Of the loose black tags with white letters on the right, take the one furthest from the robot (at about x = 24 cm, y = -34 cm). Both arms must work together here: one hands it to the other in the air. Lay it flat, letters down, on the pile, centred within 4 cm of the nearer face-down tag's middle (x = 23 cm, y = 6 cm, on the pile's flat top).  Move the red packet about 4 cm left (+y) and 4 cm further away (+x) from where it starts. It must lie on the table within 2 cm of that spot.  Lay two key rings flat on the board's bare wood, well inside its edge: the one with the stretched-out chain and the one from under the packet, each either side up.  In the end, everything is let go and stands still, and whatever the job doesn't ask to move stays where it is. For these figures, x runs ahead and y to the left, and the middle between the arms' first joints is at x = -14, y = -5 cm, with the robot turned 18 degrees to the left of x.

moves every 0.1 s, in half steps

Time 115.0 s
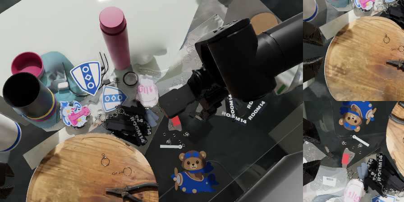C573 R530710306496600497449501586035e598609319 L412709257526597502508500400023e424618181

R510498510e507484505
R505498506e502486504
R498496513
R496498509
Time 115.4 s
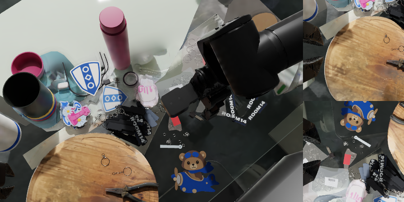C573 R532710306496600497450501586035e598608320 L412709257526597502508500400023e424618181

R497498508
R498498506
R498498506
R498500503
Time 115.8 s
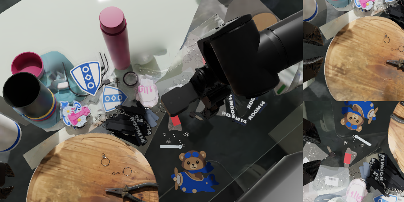C573 R532710307496600497450500586035e599608320 L412709257526597502508500400023e424618181

R499500502
hold
hold
hold
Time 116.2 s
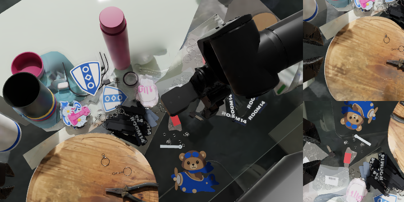C573 R531710307496600497450500586035e599608320 L412709257526597502508500400023e424618181

hold
hold
hold
hold
